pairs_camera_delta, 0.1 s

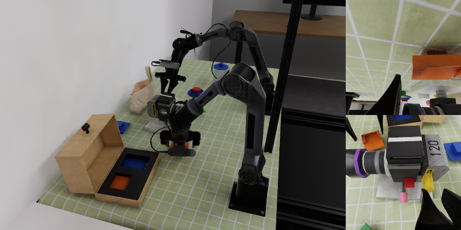R -32 -104 1366, -28 94 -22, -91 -18 37, 23. L 30 111 1169, 5 48 87, -100 -3 7, 89. Camera 745, 0 -86 -52

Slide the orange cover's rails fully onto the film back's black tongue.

R: grip=+1 | L: position x=-2 y=+5 z=+11 rotation rx=-0.4 ry=-0.7 rz=+0.1 grip=+1
